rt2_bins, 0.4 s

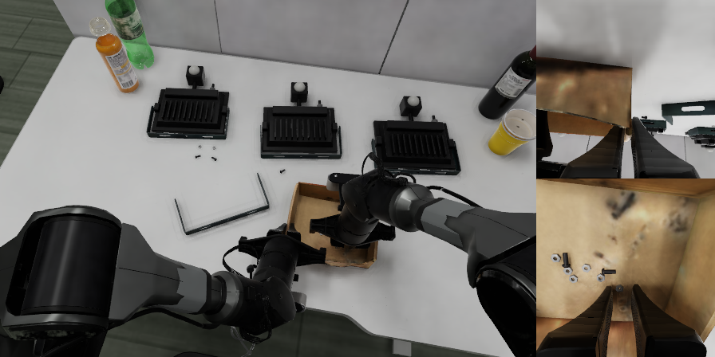R 253 -130 18, 0 -1 -100, 8 -100 1, 17. L 240 -20 50, 73 -4 -68, -2 100 -8, 6. Camera 13 -28 705, 45 9 -89, 19 -98 0

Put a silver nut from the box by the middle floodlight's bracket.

0 128 127 126 129 128 128 224 128 128 128 128 128 128 247
